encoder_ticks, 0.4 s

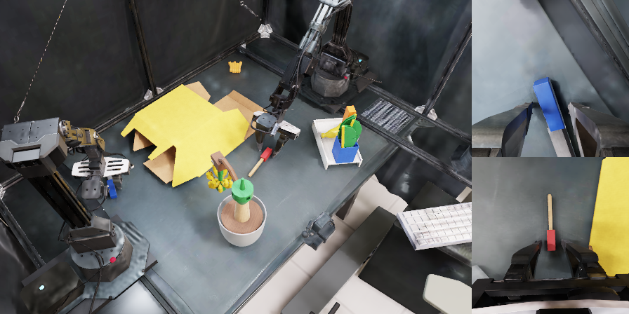R joints 5 6 45 16 10 -21, -42 -90 18, -9 47 -88, 98 18 0, 42. L joints 57 -5 54 2 40 -175, 193 337 14, 0 -1 -100, 64 77 0, 41. Camera -510 512 918, 45 -44 -78, -71 -71 0
2108,2118,2556,2226,2165,1812,42,2698,1992,2664,2067,2498,51,41

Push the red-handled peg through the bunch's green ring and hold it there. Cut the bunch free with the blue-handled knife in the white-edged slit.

2113,2119,2557,2199,2165,1841,0,2700,1990,2665,2064,2498,55,0
